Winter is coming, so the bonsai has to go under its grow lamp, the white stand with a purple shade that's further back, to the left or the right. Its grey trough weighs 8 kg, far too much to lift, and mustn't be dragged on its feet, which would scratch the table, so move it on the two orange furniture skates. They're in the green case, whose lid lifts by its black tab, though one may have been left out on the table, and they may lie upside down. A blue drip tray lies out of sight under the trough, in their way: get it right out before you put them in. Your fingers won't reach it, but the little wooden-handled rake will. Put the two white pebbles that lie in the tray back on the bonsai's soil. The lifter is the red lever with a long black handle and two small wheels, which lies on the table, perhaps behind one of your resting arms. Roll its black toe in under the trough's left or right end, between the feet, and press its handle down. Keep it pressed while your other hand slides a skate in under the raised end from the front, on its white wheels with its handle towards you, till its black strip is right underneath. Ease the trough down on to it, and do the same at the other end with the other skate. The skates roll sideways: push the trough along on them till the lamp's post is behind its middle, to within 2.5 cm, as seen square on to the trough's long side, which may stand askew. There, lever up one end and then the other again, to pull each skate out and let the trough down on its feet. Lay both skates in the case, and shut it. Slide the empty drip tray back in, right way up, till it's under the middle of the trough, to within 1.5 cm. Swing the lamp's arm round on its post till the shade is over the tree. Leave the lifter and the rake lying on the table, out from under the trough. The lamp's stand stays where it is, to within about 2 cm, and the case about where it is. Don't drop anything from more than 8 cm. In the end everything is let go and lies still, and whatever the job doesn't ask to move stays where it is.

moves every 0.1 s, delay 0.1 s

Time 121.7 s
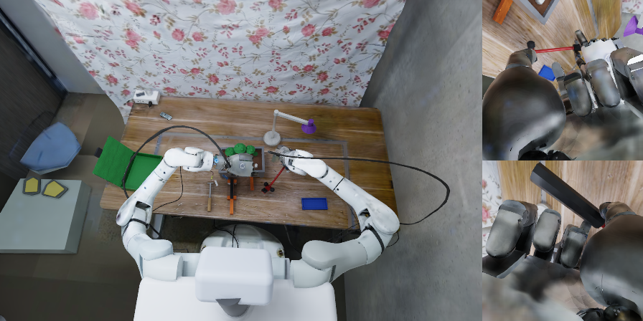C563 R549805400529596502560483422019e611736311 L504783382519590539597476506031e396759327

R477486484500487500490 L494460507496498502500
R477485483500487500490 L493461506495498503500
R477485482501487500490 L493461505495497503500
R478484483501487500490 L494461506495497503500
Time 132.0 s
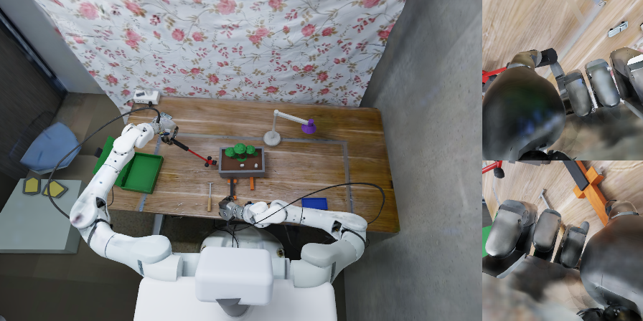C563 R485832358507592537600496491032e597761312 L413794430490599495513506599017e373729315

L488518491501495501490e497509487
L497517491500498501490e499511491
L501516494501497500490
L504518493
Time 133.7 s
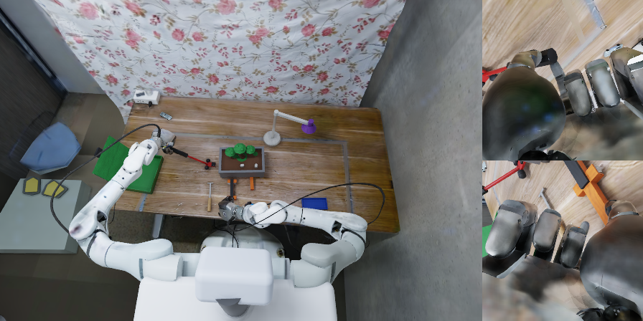C563 R484832357507593537600496491032e597761312 L410807426489599500501500600017e371736307

hold
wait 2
R500511500 L506506500501500500490
R500522500 L511511501
R501526498 L520510499
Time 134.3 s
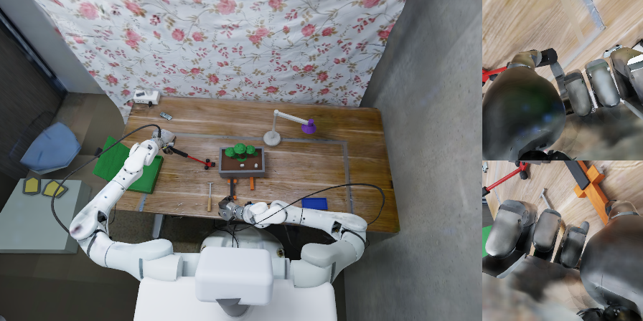C563 R484834358507592538600497491032e597761312 L410809426488599500500500600017e371737307

R501523496 L524505498500501501490
R500513497499500499470 L526503497
R500506497499500499470 L526503496500501499490
R499501498500499500490 L512512498499501492490e503512496
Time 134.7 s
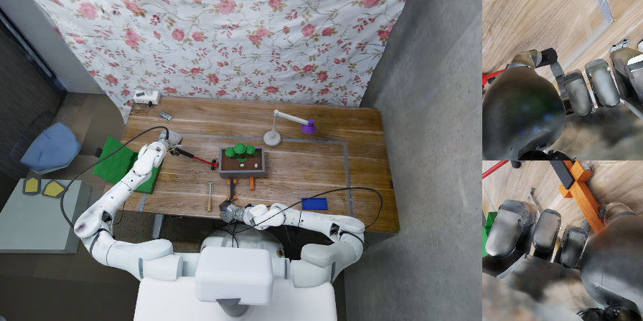C563 R484841358507593537600496491014e596763310 L419810425487599501500499600017e372740309

R501502499500499500490 L497520499499500486490e501511492
R501502499500500499490 L484527500498498484490
R501502499 L483529500498498484490
L484533499497498484490
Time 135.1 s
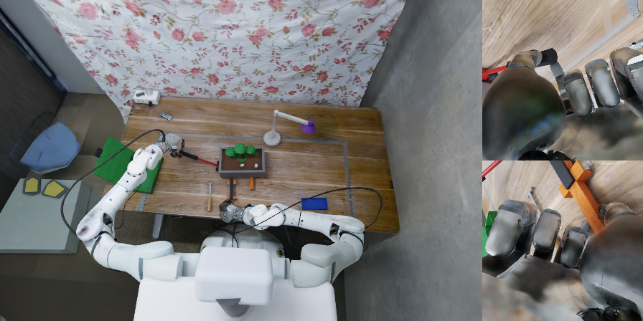C563 R484841358507592537600496491014e595764310 L420817425507600499502500600017e373744307

L487532498497499485490
L490523498498499491490
L493521498498498493490
L495521498498499493490
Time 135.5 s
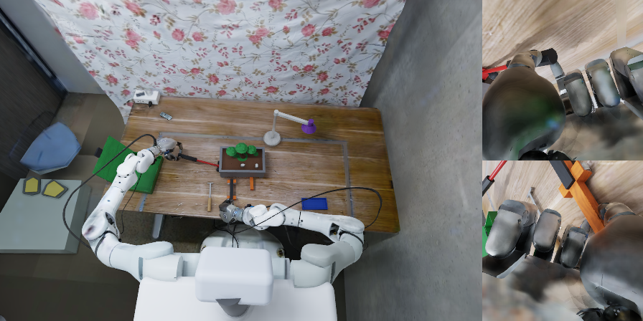C563 R484841358507592538600496491014e595764310 L417825426525597497502502600017e376748309

L495521498498499493490
L496518498498499494490
L497513498498499497490
L498511499498499498490
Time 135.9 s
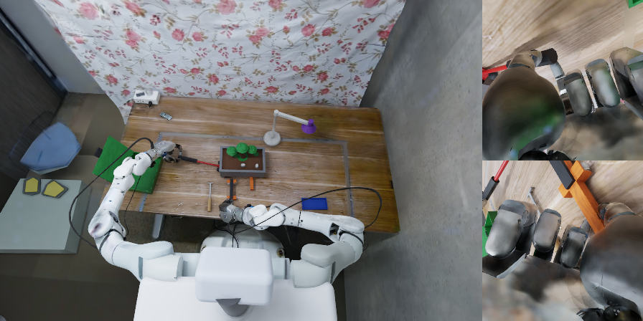C563 R484841358507592538600496491014e595764310 L416830426534594496502504600017e379752311

L498511499499500497490
L498512498499500496490
L498512498499499497490
L498512499499499497490
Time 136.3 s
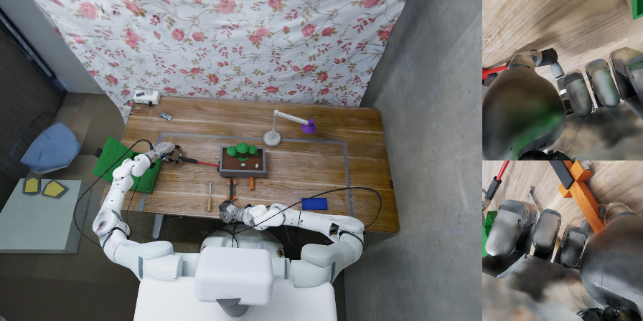C563 R484841358507592538600496491014e595764310 L416833426539592495502504600017e381754313

L499509499
L499506499
L499504499
L499503499
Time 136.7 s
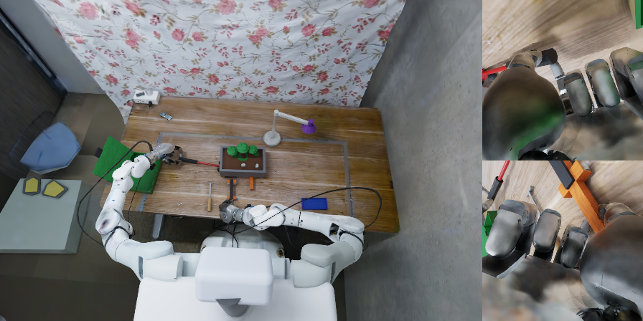C563 R484841357507592537600496491014e595764311 L416835426541591495502505600017e383755315

L499503499
L499503499
L499502499
L499502499
L499502499
L499501499
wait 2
R498498509498501501490
R496496517496502502490
R497495531
R499496541
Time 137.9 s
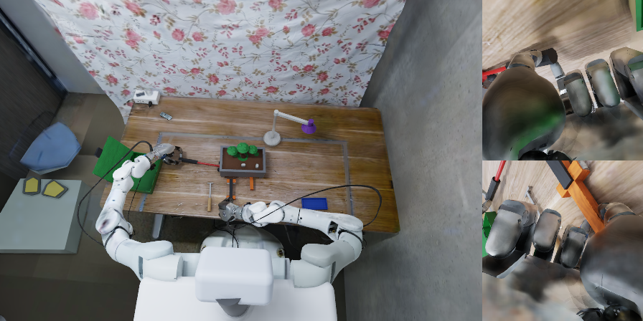C563 R483842358506594533600497491014e594763312 L416835426541591495502505600017e383755315

R499495545
R498494544
R499494531
R500494529
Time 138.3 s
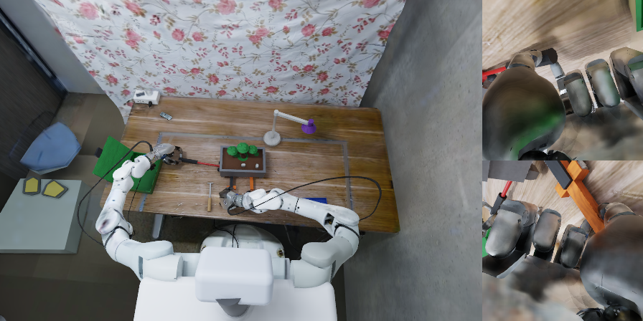C563 R484842373507594532599496490014e591761318 L416835426541591495502505600017e383755315

R497495527
R498494529
R500494520
R500494518
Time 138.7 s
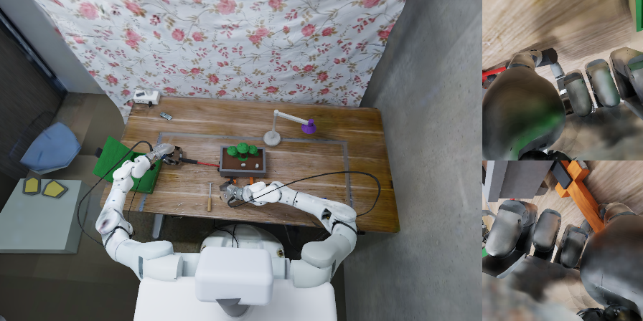C563 R484842381507594532599496490014e588760322 L416835426541591495502505600017e383755315

R497495517
R498494517
R498494514
R498495514
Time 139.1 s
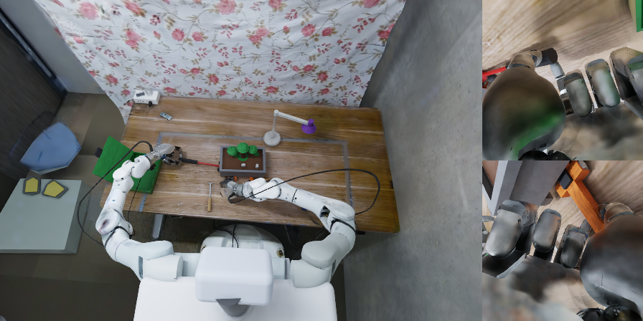C563 R484842385507594533599496490014e587759323 L416835425541591495502505600017e383755315

R497495513
R498495513
R499496513
R499496511
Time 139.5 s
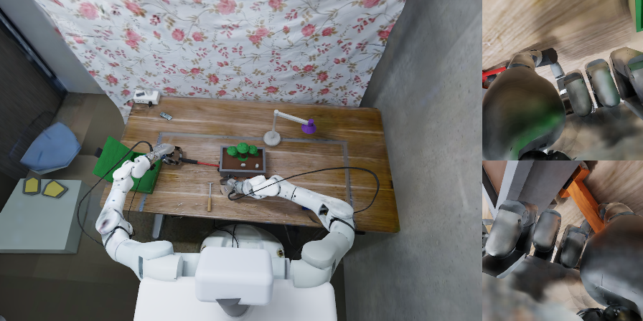C563 R484842388507594533599496490014e586759325 L416835425541591495502505600017e383755315

R499496508
R500496506
R500496506
R500496506
R500496505
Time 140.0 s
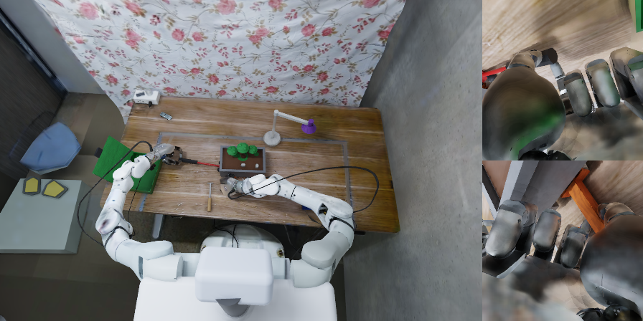C563 R484842389507594533599497490014e585759325 L416835425541591495502505600017e383755315

R499496503
R499497502
R499498501
R499498501
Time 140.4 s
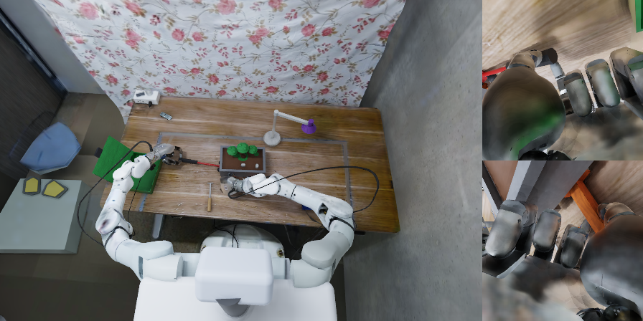C563 R484841390507594534599497490014e585759325 L416835425541591495502505600017e382755314

hold
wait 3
L500492500500500504490
L500483500500500508490
L502476500501501511490
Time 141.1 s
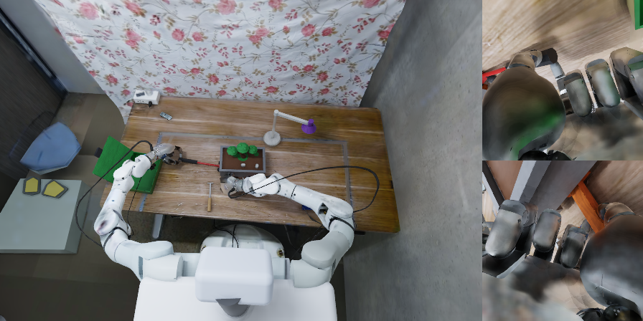C563 R484841390506594534599497490014e585758325 L416835425539592494501506600017e382754314

L503474500502501512490
L504474500502501512490
L505475499502501512490
L507475499502501513490
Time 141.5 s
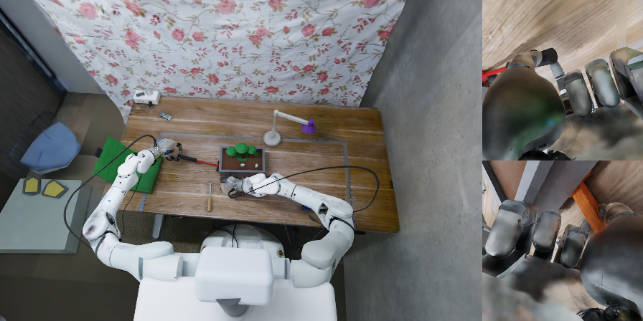C563 R484841390506594534599497490014e585758325 L416826425524597496501504600017e375748309

L509476499502501515490
R500501500501500500522 L511476499502501514490
R500501500501500500522 L513475500502501512490
R500500499500500500514 L502480504502501506490
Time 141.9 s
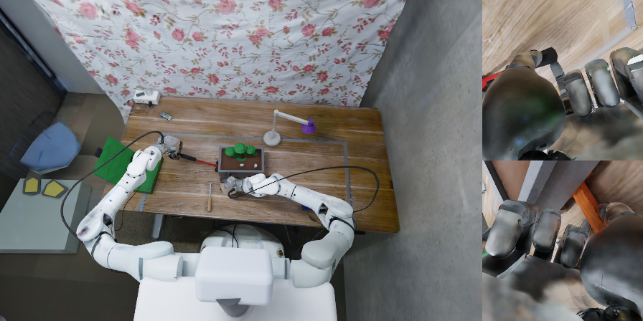C563 R484841391506594535599497490022e585758325 L418818424500600498500502600017e373744307

R501502498 L492487506502501502490e500500499
R501502499 L485492506e500502497
L489493505
L493495503
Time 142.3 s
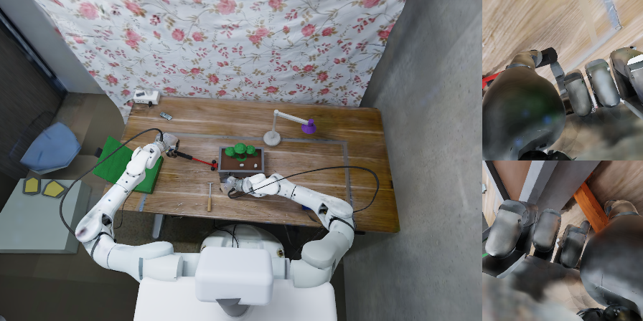C563 R484841391506594534599497490030e585758325 L413815425495600499500501600017e372743306

L493494504
L493493505
L495493505
L496493505e501505499
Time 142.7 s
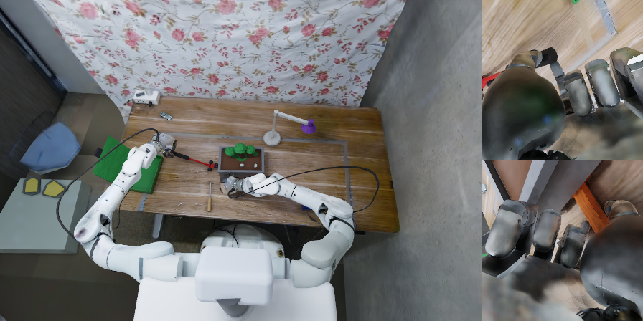C563 R484841391506594535599497490030e585758325 L409815425495600498500502600017e372742306

L497492506e502506499
L498494505
L501495503
L503495504
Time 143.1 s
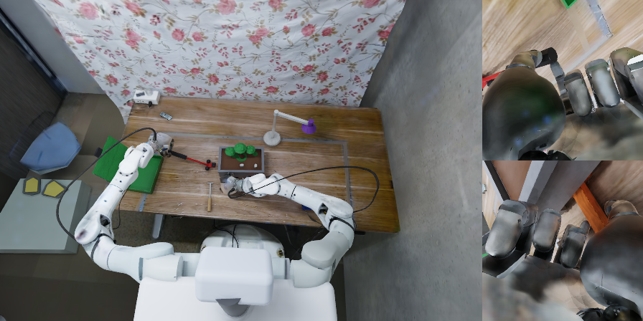C563 R484841391506594534599497490030e585758325 L406815425495600498500502600017e372743305

L504494504
L504494504
L505494504
L505494504
L504495503
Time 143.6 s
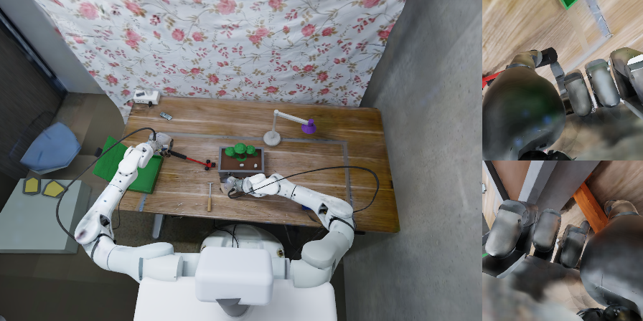C563 R484841391506594534599497490030e585758325 L406814426495600499500501600016e372743305

L503496502
L503497502
L502498501
hold
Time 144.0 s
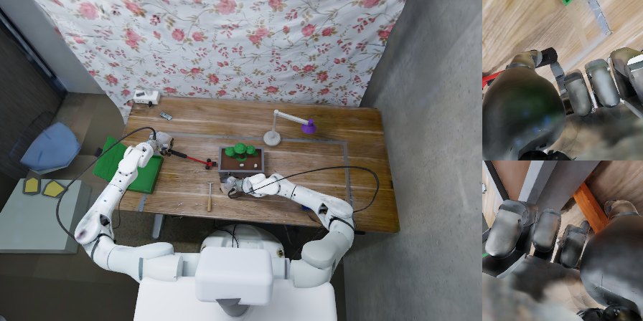C563 R484841391506594534599497490030e585758325 L407813426496600499500501600016e372743305

hold
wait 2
R500489489
R501478479
R495471479504503501512
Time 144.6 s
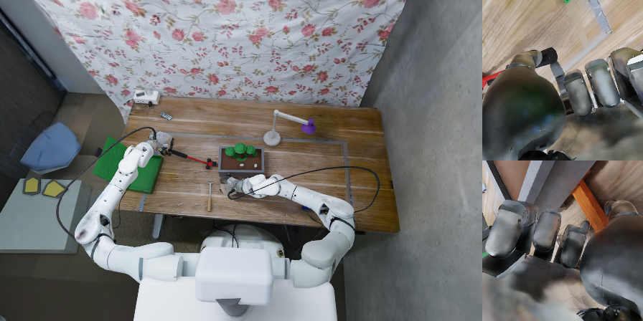C563 R484839388507594534599497490030e586758324 L407813426496600500500501600016e372743305

R491469485508507501512
R485477493511510502517
R482485501513511502513
R481493504512512502516
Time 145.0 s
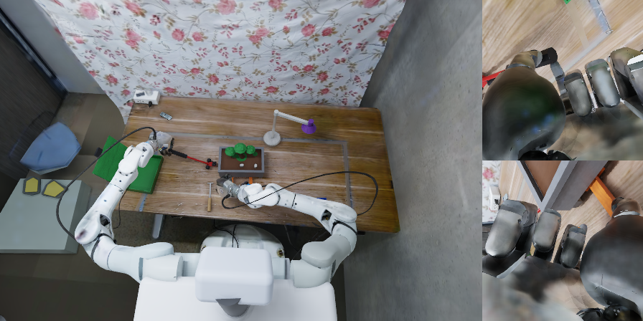C563 R481828386512588546597499478049e587761321 L407813426496600500500500600016e372743305

R479496504511512502511
R481498506511512502514
R481499507511512502511
R483502508510513501507
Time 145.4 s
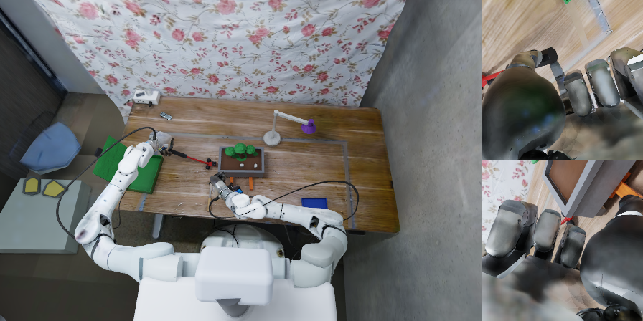C563 R475825391520578559592506461068e577770319 L407813426496600500500500600016e372743305

R484502508510514501500
R486503508510514500500
R489505506509513500500
R493506502505508500500
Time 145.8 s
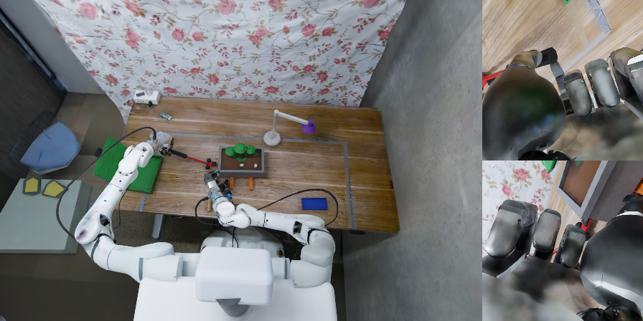C563 R470824396533567566583514445072e563778316 L407813426496600500500500600016e372743305

R499508500502504500500
R504507501501504500500
R506508501501504500500
R504507500502503500500
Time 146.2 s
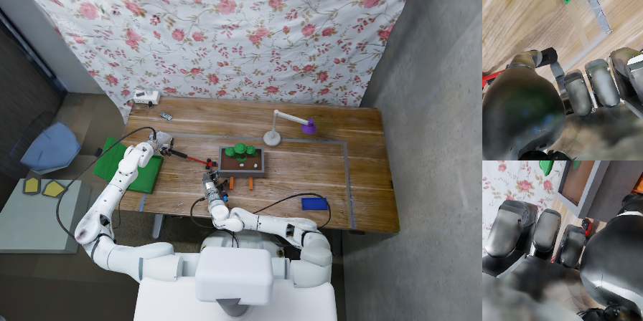C563 R470826397538564567579516440072e557780314 L407813426496600500500500600016e372743305

R505507500502503499500e495507490
R504507500501503499500e494507489
R503507500
R502503500
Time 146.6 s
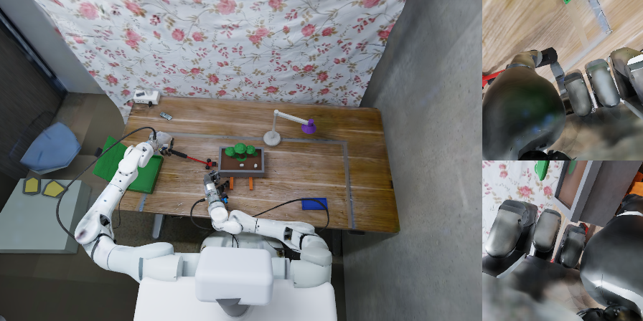C563 R472829397541562567577516438072e555782311 L407813426496600500500500600016e372743305

hold
hold
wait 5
R505500501
R511501501
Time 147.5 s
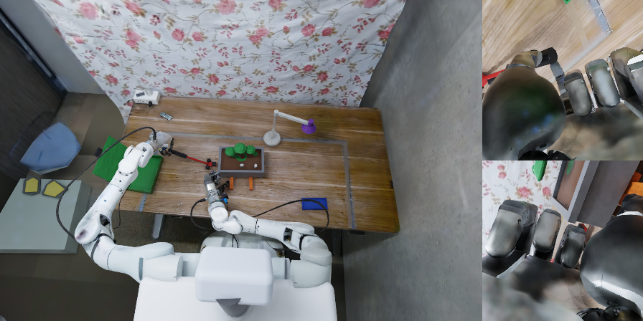C563 R472829397541562567576516438073e556782311 L407813426496600500500500600016e372743305

R516501501
R517501500
R523500500
R531501501
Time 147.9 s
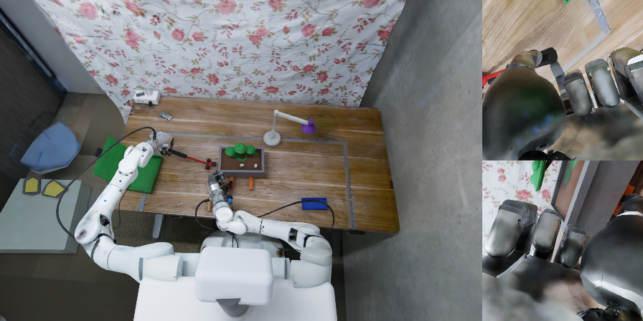C563 R477829397540562567577517439073e561782310 L407813426496600500500500600016e372743305

R538501503
R540501504e529498491
R539501504e528497490
R538502504
